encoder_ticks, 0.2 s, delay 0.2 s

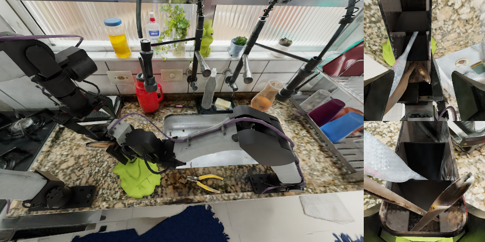R joints 80 132 87 30 16 3, 160 213 93, 44 86 -26, 89 -45 2, 63. L joints -29 82 78 -83 1 -91, 195 248 192, 5 -4 -100, 88 -48 6, 86. Camera -83 0 561, 60 -7 -79, -7 -100 3
2953,3553,3037,2389,2231,2088,63,1717,2979,2939,1101,2056,1018,86

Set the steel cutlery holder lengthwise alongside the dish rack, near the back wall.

2953,3540,3036,2405,2240,2086,23,1717,2981,2938,1070,2021,1014,87
